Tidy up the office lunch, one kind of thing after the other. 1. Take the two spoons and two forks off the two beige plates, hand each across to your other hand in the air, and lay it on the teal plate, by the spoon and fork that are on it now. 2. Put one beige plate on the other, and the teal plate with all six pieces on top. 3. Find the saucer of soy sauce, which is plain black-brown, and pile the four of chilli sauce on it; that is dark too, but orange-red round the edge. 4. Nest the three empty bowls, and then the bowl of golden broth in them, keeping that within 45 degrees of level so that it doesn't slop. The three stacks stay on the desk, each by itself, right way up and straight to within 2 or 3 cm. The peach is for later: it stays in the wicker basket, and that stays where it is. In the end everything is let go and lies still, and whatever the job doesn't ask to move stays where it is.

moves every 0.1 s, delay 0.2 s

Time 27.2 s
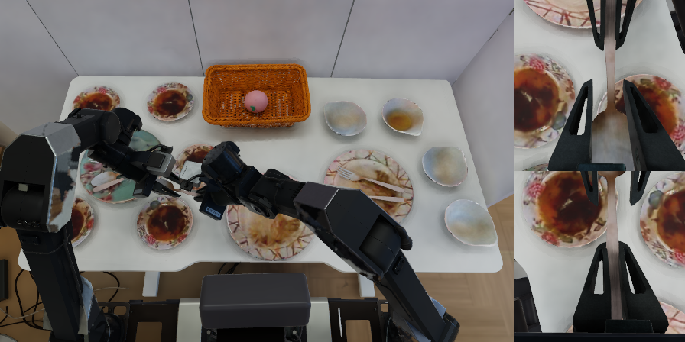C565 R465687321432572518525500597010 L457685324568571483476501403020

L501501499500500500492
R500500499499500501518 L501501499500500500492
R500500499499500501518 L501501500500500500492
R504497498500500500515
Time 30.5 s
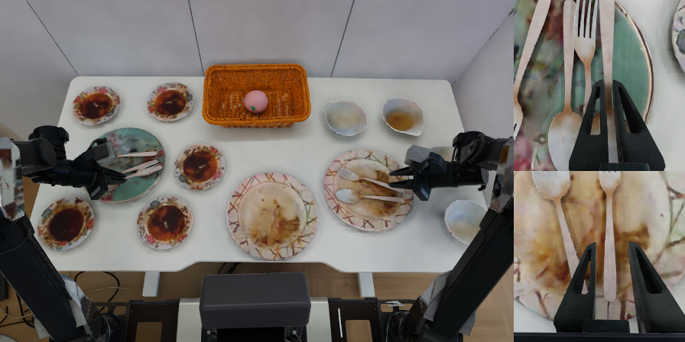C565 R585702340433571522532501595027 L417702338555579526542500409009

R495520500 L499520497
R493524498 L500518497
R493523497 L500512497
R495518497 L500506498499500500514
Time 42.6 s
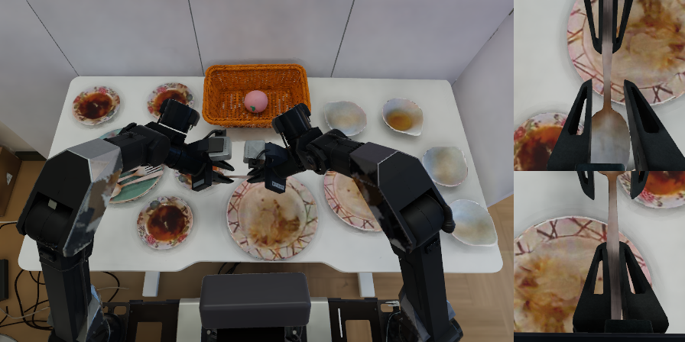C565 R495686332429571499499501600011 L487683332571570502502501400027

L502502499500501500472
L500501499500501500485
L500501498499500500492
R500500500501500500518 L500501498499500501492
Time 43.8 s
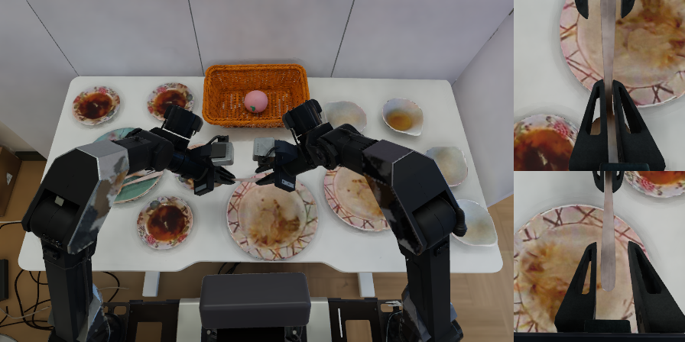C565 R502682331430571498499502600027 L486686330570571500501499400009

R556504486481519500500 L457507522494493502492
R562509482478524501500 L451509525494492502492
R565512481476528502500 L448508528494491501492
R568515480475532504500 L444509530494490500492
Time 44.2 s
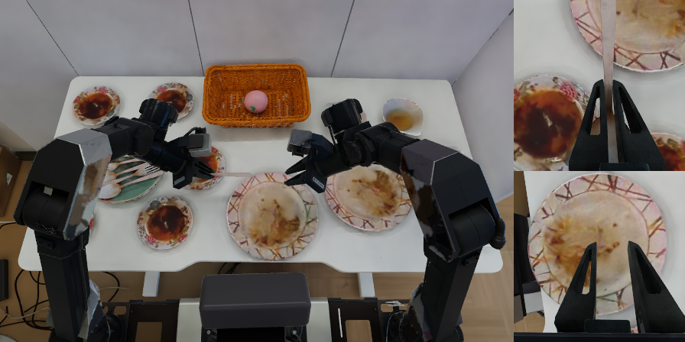C565 R520680329429571499520522596027 L472688336569573499506493400009

R568517481475535505500 L442510532495490500492
R568520480475538506500 L440511532496491500492
R567520481476540507500 L439511533497491500492
R565521482478542509505 L439512533500491500492
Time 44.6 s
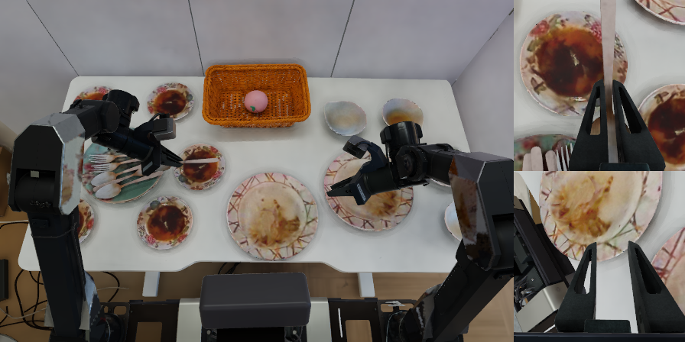C565 R546685324428569507555552565027 L451691345568573501516486402009

R564521483480543510505 L440513533502492500492
R560520484482541512500 L443513530504493500492
R557519485484540512500 L445514529505493501492
R551518487487536512500 L449514526506494502492
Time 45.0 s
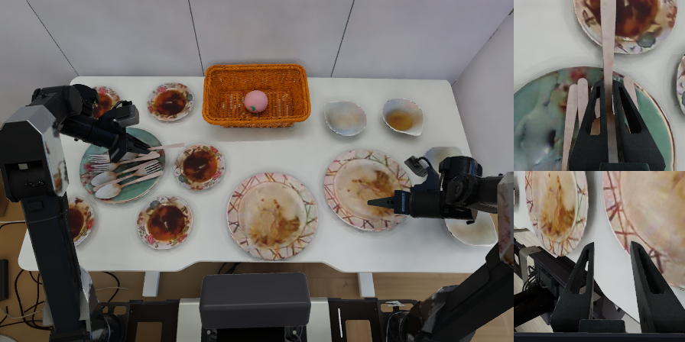C565 R568692320430566525571569517030 L432695355568573506524486404009

R545517488489533512500 L453514523507495503492
R536514490492526510500 L462513518506495503492
R529512491495520508500 L469511514506496503492
R514507494497511505500 L483506508503498502492
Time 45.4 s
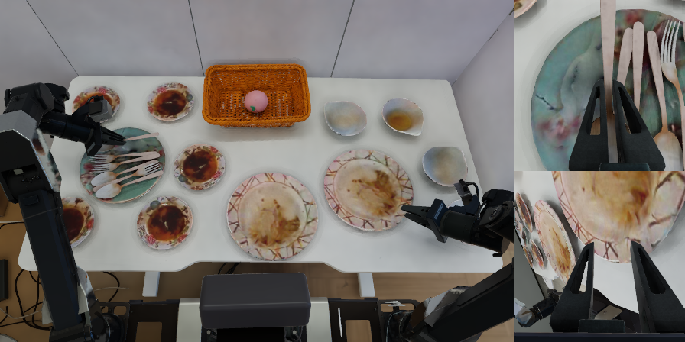C565 R591699317440563549554577467031 L411700365565574518532495405009

R504503496498504503500 L492501504
R497501498 L497500501
R498500499
hold
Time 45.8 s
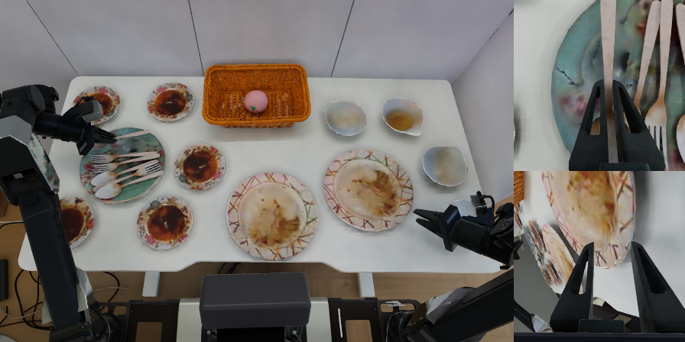C565 R597701315444562555545579457031 L405703367563575522534499406009

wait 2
R499500499 L499502500
R498500498500501500500 L499505500501500500492
R498500498 L499512500
L499517499
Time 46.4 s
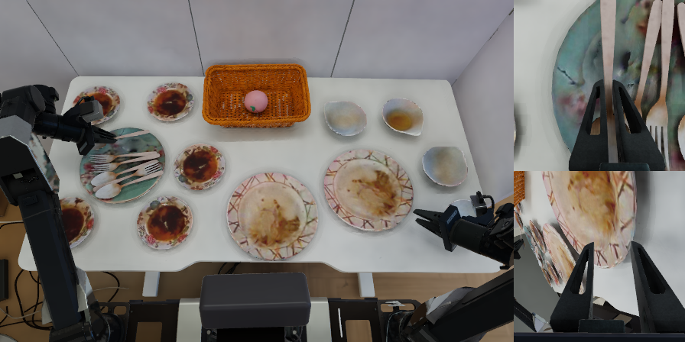C565 R597701315444562555544579457031 L405703368563575522534499406009

L499515499
L499510499
L498504500500500500514
L498502500500500500508
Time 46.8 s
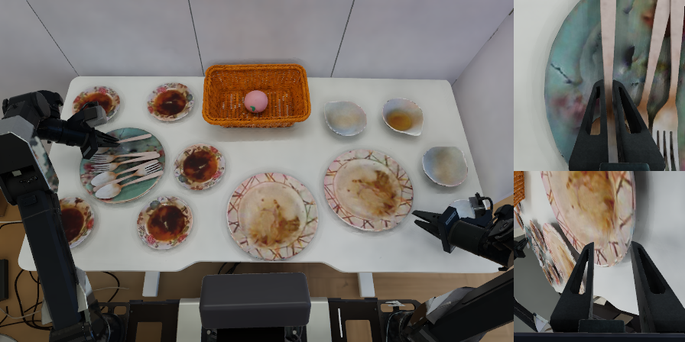C565 R596701315443562555543579456031 L405708367563575522534500406009

L499497500500500500505
L499494499
R500503501 L497486499
R499506502 L495480499
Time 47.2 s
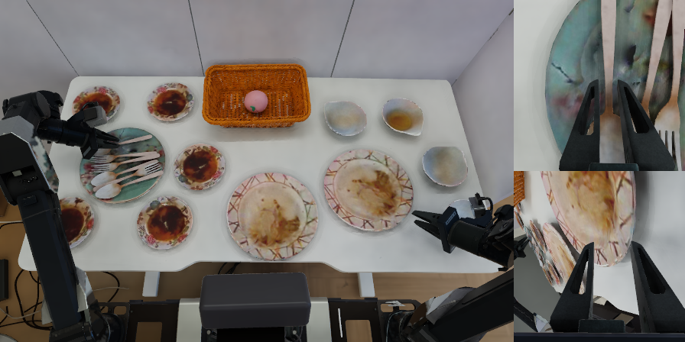C565 R596701315444562555543579456031 L405708367563575522534500406017

R496516503 L491478496497495499500
R493524504 L488481492493491498500
R491525504 L486486486487486496506
R490522505 L484488484485482495506
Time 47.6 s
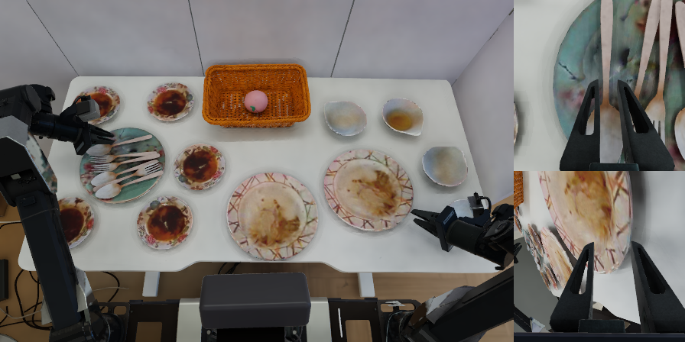C565 R596704316445562556544579457031 L403701366563575522536497407017

R489514509499499500494 L482490481482479495507
R486509511499499500494 L482491479480477494500
R488505509500499500494 L482495478479475494506
R491503505 L482497476478473494500
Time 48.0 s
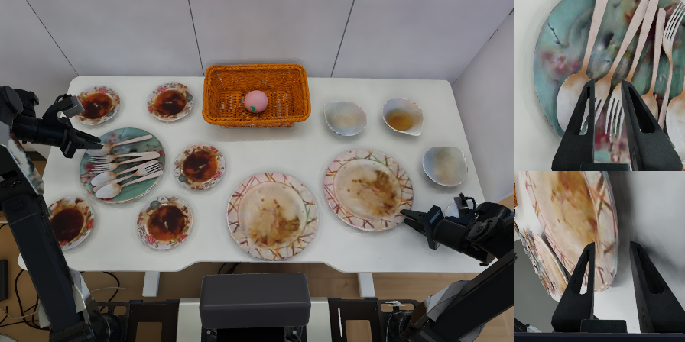C565 R592711319444561556543579456028 L398697360563575521558473423024

R495503501499499500475 L482498476479472494505
R498502500499499500476 L482499477480472493500
R499499500501500502488 L484501477481472493505
R500498500503500503489 L485503478482472494500
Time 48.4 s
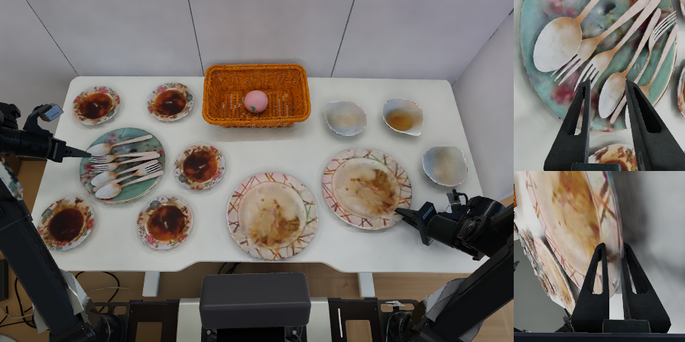C565 R590711322444561556544579457012 L392696351562575523577448462030

R500495500507500506489 L487505480484474494500
R500493499508500509490 L487506482486475494500
R500491498510500512492 L489508484488478494500
R501489499512501513494 L491508486490480494500
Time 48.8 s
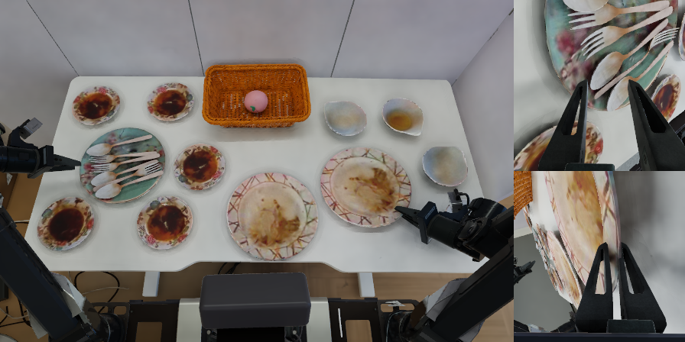C565 R589708322439552560538586465008 L386697344560575528577437506034

R502488499512501513500 L494507489492484495500
R501487499512501512500 L495506491494488495500
R491482500510497511500 L498503495497494497500
R481482499507493508500 L499502498
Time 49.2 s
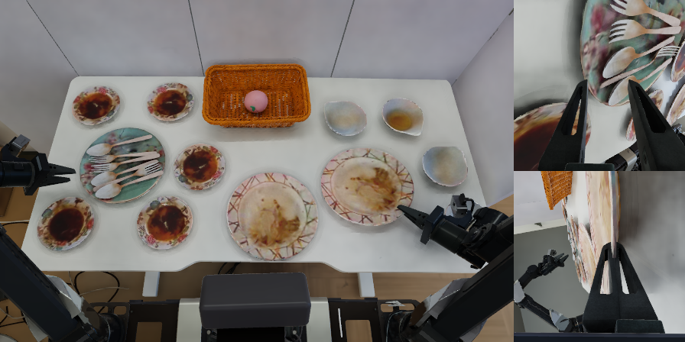C565 R589704322432533566524594477002 L383700339557575532568434532034

R469482499505489506498
R461483498504486504498
R454486497503482502498
R451487497502480501499
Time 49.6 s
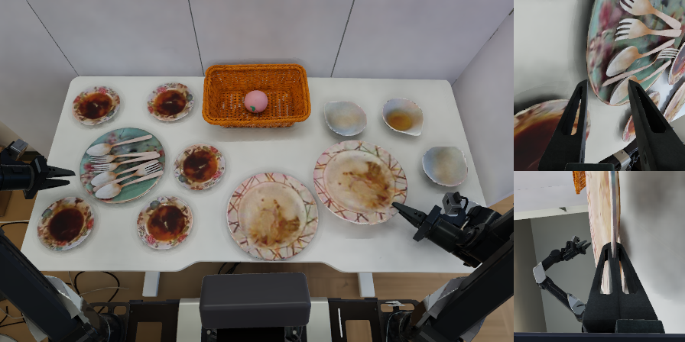C565 R581697322423518562512598487002 L383701338557575533565434537034

R449489497501479500498
R448490497501478499499
R448493497501478497499
R449495498501479496498
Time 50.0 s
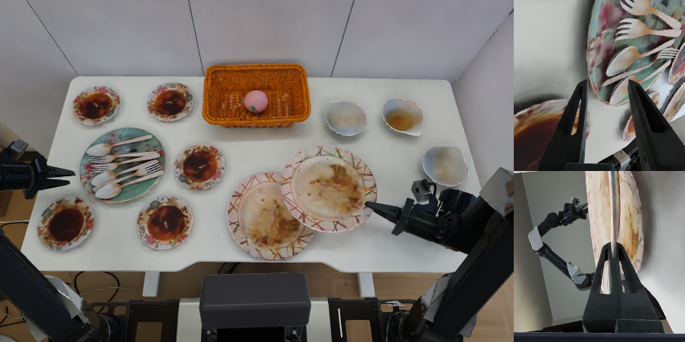C565 R563694319410517540514599491002 L383701338558575533565433537034

R453498499501483495498
R456500499501485495498
R464504499502488495499
R470506500503490495498
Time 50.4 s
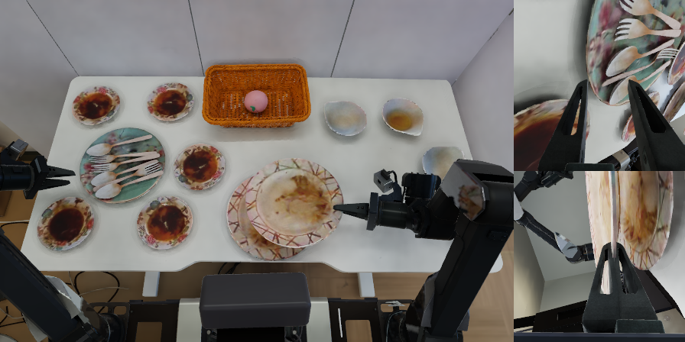C565 R544694317404523517522597492002 L383701338558575533565433537034

R483512501502495497498
R493515503
R499512502
R500505500
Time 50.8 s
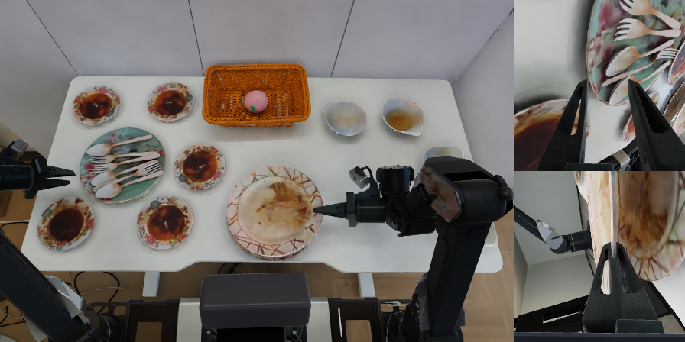C565 R535697316405529508529596498002 L383701338558575533565433537034

hold
hold
hold
hold
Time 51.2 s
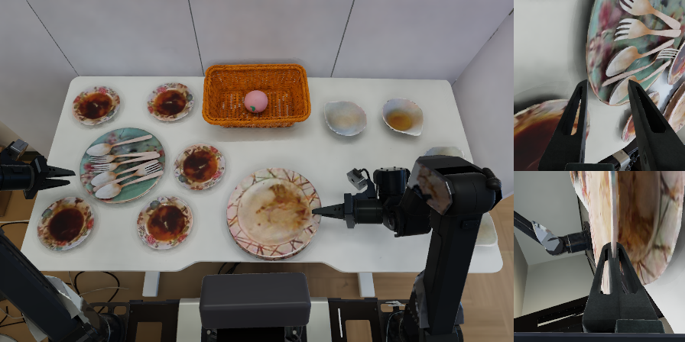C565 R534700317405529507529596496002 L383701338558575533565433537034

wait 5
R501502500 L500502500
R501505500501499500499 L501505500
R501509500 L504515502
R500512500 L507523504
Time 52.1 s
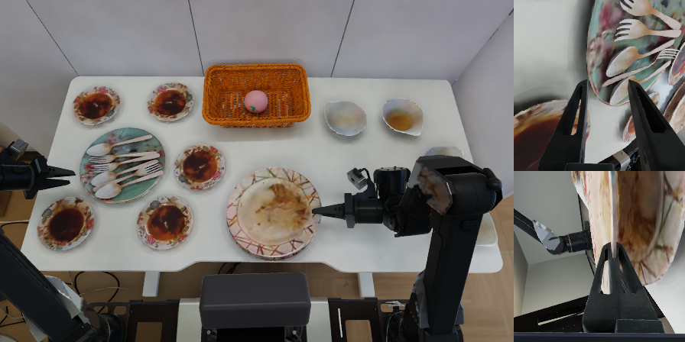C565 R534699316404528507528596498002 L383702338557575534565433537034

R500511501499500498514 L510525504
R500509500499500496500 L513522503
R499509501497501482508 L512513504500500500494
R499510503497501470500 L511507504500500500494
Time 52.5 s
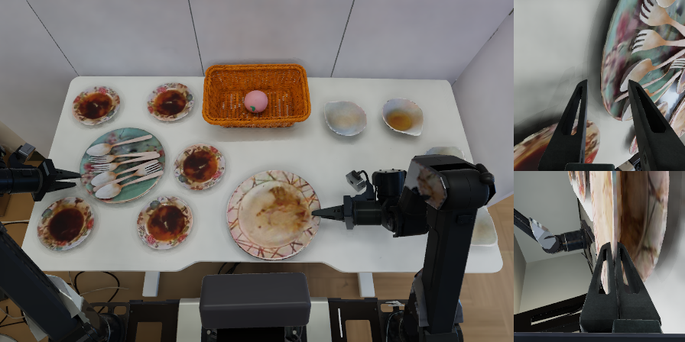C565 R535703316405529506529596497009 L384709339557575535564434538034

R496504503498498464511 L510504504500501500493
R495504504498498463511 L509502504
R495501502499498474510 L506501503500501500472
R496501502499499485500 L504500501500501500474
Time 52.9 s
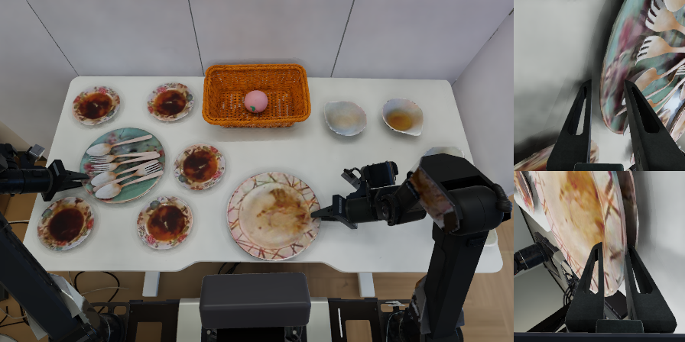C565 R535707316425565506565576493020 L387712341557575535564434538027

R503502501499500494500 L502497501501501498487
R508501501 L502496500502501496491
R516501499 L502494499503500493491
R523500498 L501492499504500491492
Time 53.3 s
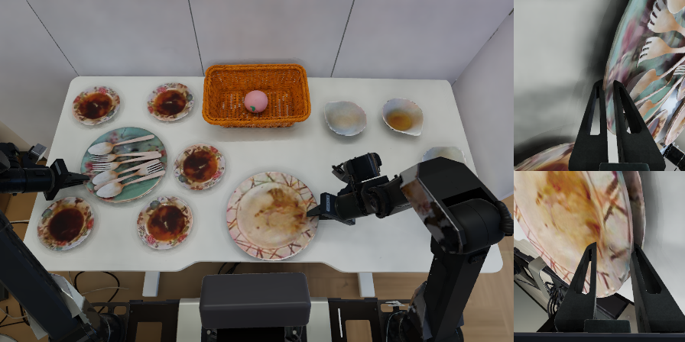C565 R534707316437578504577563494027 L388711341557574535563433538009

R521490499 L499490499506500488493
R517482498 L498488500507501487494
R515476506500504498500 L497487499507500486495
R516474515500507497500 L497485500507499485500
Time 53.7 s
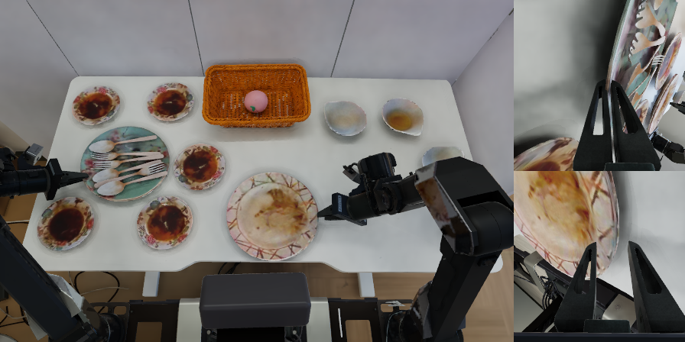C565 R541705315438578503578562494027 L390707341568561541552421531005

R517474521500510497500 L497483499507499485500
R518475525500513496500 L496481500508500485500
R518476529500515496500 L505478500507501486500
R517477530500516496500 L512480500504502489500
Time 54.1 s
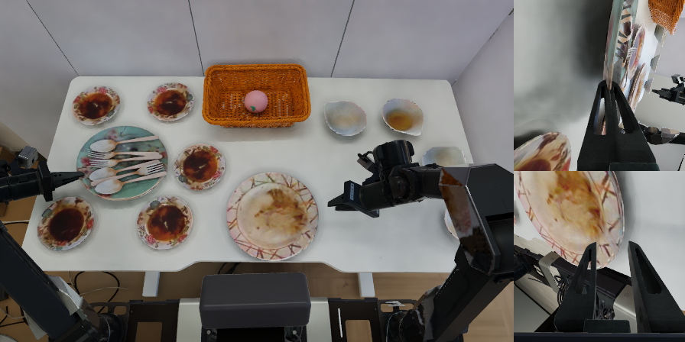C565 R546695320440579509578561486027 L390701341579542545536409521002

R517479531500516496500 L523482498503504493499
R516480531500516496500 L530482498502506495499
R515482530500515497500 L539483495501509497499
R514484527500514498500 L543483494501510497499
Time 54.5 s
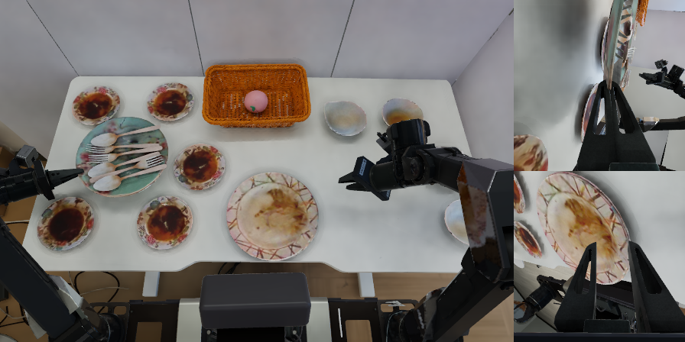C565 R552686331446582520575558469027 L394695340584529545526404514002

R512489522500512498500 L547485493501510498499
R510492519500510498500 L550487492500511499499
R506498511499505498500 L553489491500511500499
R504501505 L555490490500511500499
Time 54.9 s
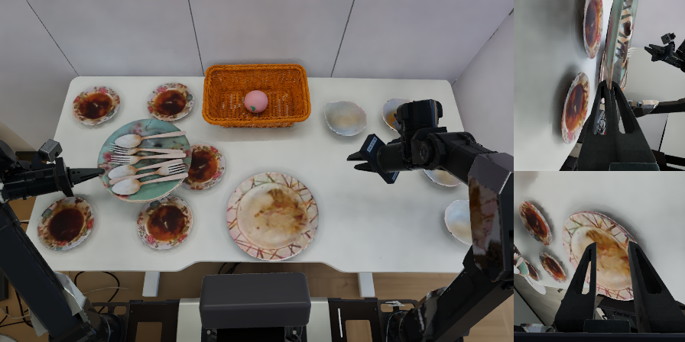C565 R555679341451582531569558457027 L410691338590528534526404509002

R503503501 L557491489501512499499
R503503501 L558491488501512499499
R503504501 L558494487501512499499
R503504501 L558494486502512499499
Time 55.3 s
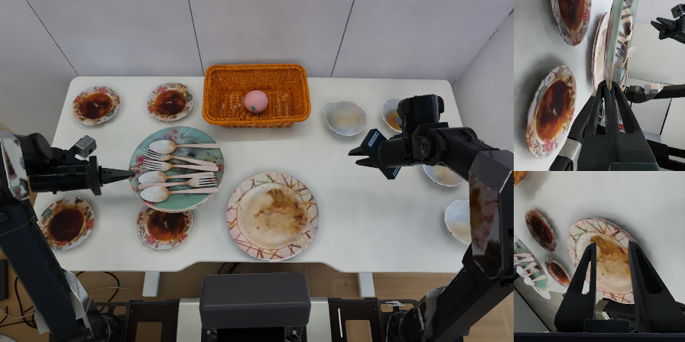C565 R556678342452582532568558455027 L430689335594529520528404507002

R502503500 L557495486502513498499
L556496485502513498499
L554498485501512499499
L553498485502512499499
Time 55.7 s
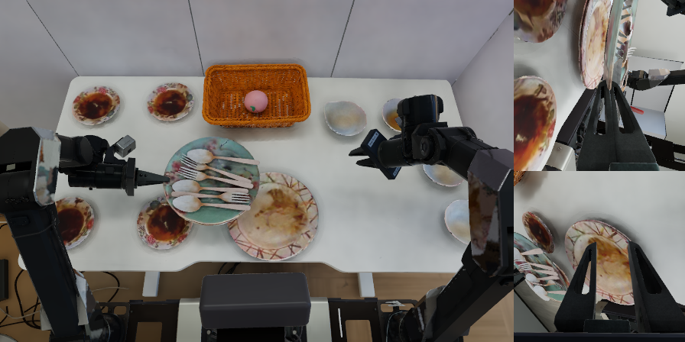C565 R556679343453583531568556454027 L448689332595529507529404503002

L550500485502512500499
L547502486502511501499
L541503487503508502499
L537505488503507503499
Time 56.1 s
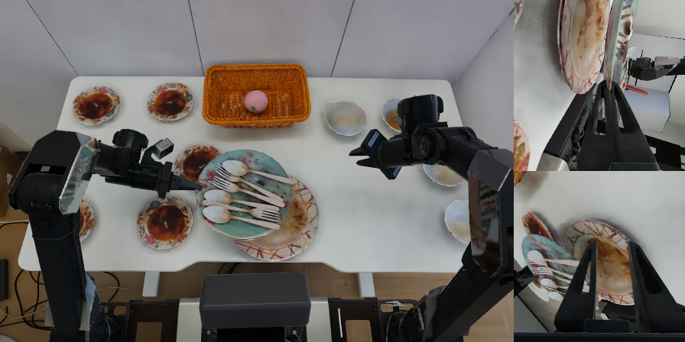C565 R557679343453583532569556454027 L470691327595531492531405500002

L530506489503505503499
L525508491502504503499
L514512494502503501499
L507515497
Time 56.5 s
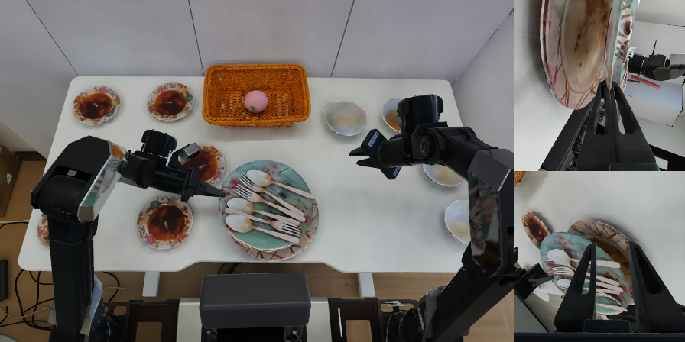C565 R557679343453583532569556454027 L482695324592537487537407496002

L502509498
L502502499
L502495500
L502495501
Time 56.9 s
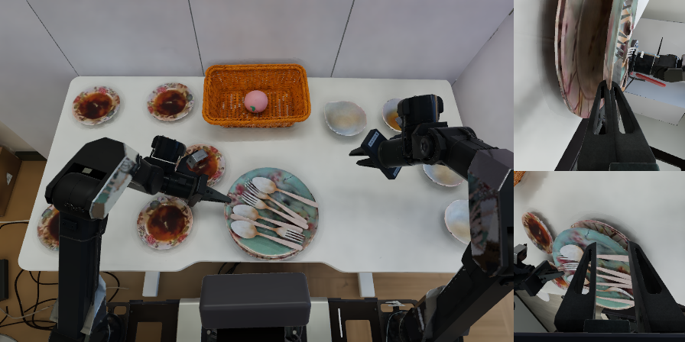C565 R557679343453583532569556454027 L485700323591539486539408496002

L502495500
L502495500
L502495501
L501497501
hold
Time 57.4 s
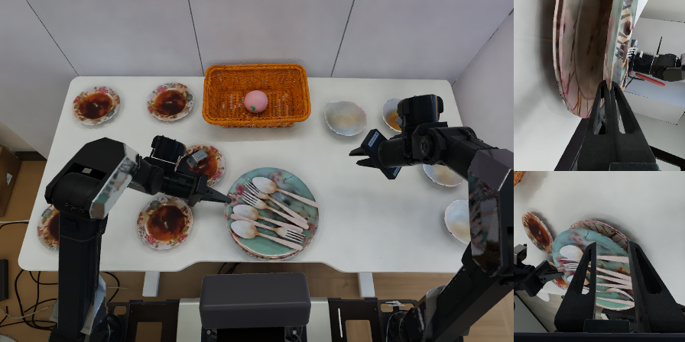C565 R557679343453583532569556454027 L485700323591538485538408495002

hold
hold
L501501500
L501502499
L501506499
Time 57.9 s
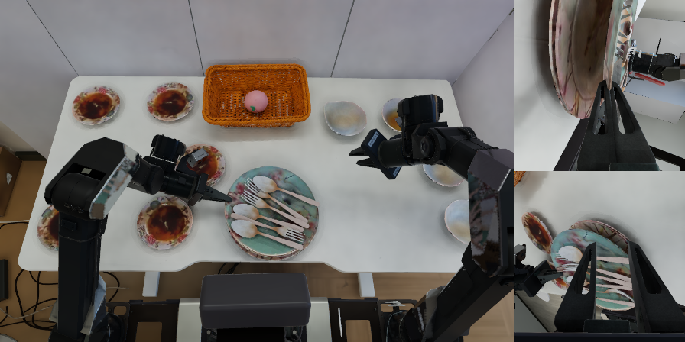C565 R557679343453583532569556454027 L485699323591538486538407495002

L501509498
L500511499
L500511499
L500509499499500504514
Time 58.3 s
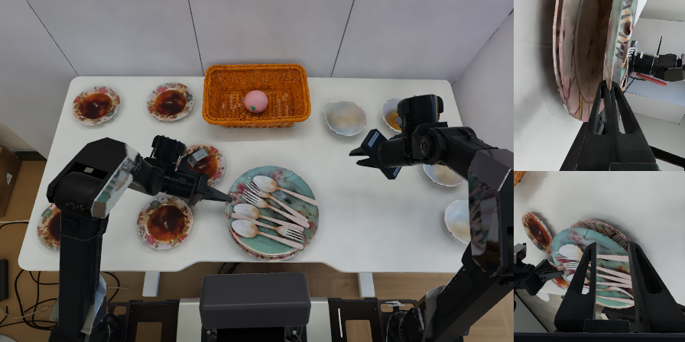C565 R557679343453583532569556454027 L485701324592538486537407493002

L501507499500500507505
L501508499503500518506
L502509499506500528500
L504507498506501530512
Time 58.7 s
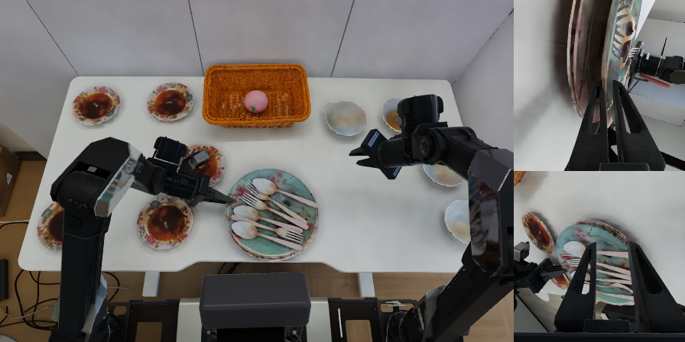C565 R557679343453583532569556454027 L485704324588545486544410494008

L504505498506502528509
L503505498504501519506
L503504498502501511500
L497504499501500505500
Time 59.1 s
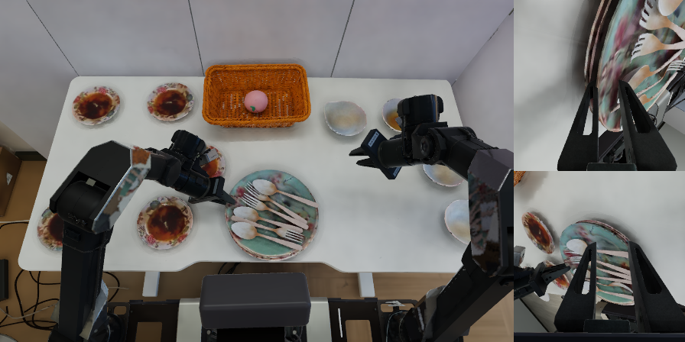C565 R557679343453583532569556454027 L485706324566575490574433489019

L493503500
L486502502
L480501503
L479492504499499503500
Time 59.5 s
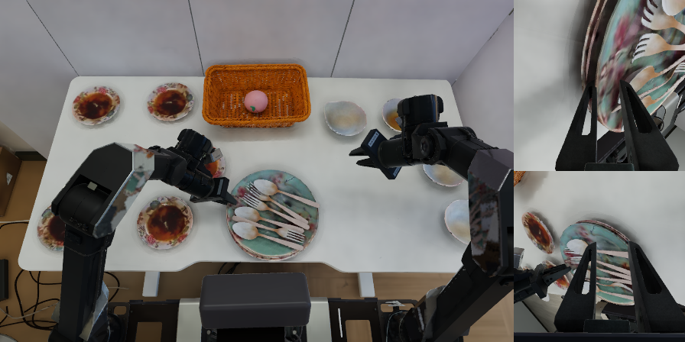C565 R557679343453583532569556454027 L486706323562578491577437487020

L481485502498499503500
L474485511499491500500
L463490519499484497500
L450500526498476495506
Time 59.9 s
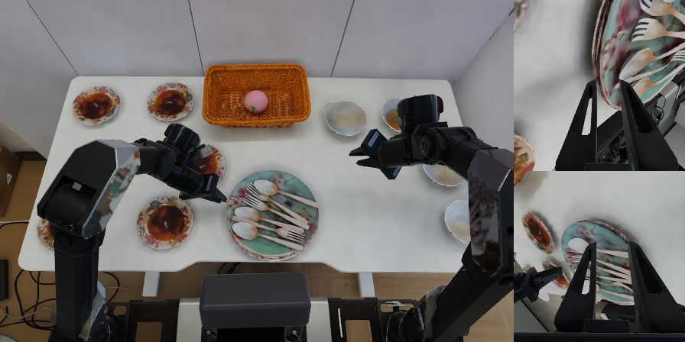C565 R557679343453583532569556454027 L479701325562577490576437487020

L445506528498472494506
L442510529499472493506
L443511528499473492500
L450512524500477493500
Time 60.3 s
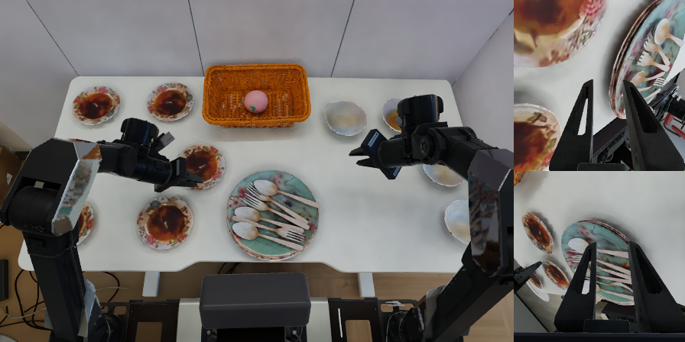C565 R557679343453583532569556454027 L462698335571570511569429509026

L456513519500481494500
L474513509499489497500
L488511501498495501500
L497508497497498502500
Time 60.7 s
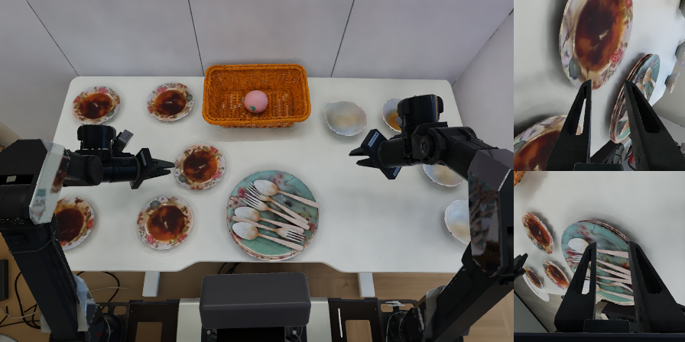C565 R557679343453583532569556454027 L445699344572560534556420523028

L499508497497499502500
L499507498
L499507498
L499506498
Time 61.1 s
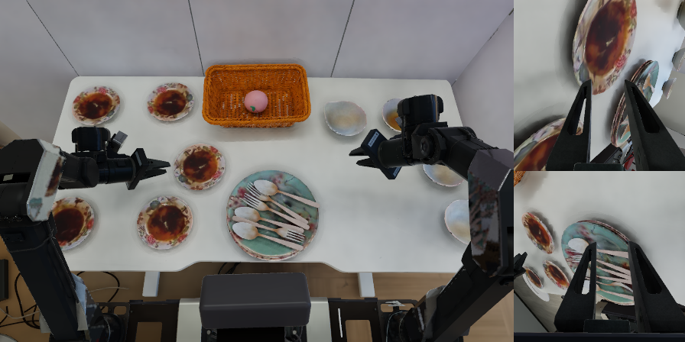C565 R557679343453583532569556454027 L443699345572560535555420525028

L499504498
L500502499
hold
hold
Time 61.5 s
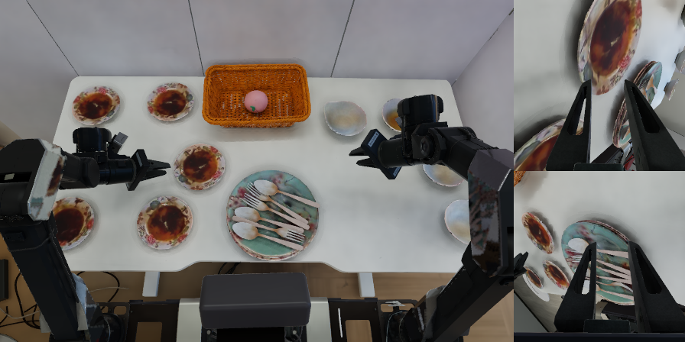C565 R557679343453583532569556454027 L443701344571561535556421526028

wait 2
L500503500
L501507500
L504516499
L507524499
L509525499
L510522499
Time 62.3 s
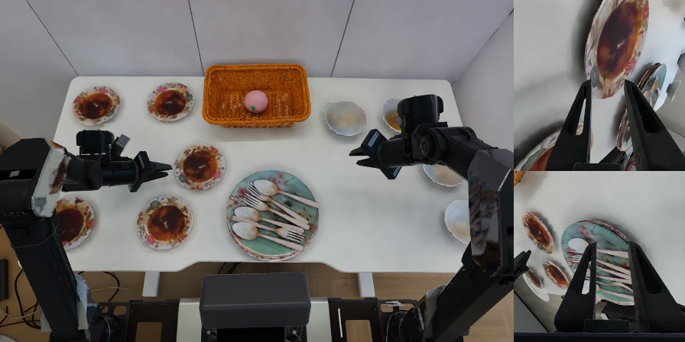C565 R557679343453583532569556454027 L444704344571561535556421526028

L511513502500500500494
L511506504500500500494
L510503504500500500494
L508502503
